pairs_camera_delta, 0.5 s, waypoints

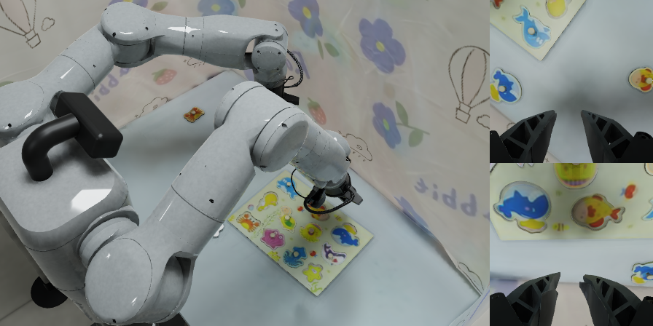R 238 70 1234, 31 33 89, -68 -58 45, 26. L 62 -104 1327, 1 62 78, -99 -9 8, 26. Camera 1112, 0 -62 -79

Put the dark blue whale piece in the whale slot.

R: position x=-16 y=-35 z=+45 rotation rx=+3.1 ry=-6.5 rz=-13.1 grip=+1 | L: position x=-1 y=+1 z=+1 rotation rx=+0.4 ry=-0.1 rz=+0.3 grip=+1
